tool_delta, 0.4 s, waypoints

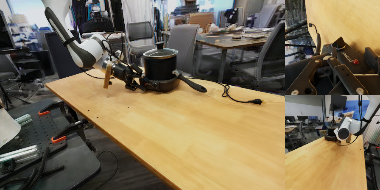R -12 288 677, 83 41 -36, -34 91 25, 53. Camera 337, -4 45 89, 100 9 0

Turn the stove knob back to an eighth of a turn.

R522475473484503503500
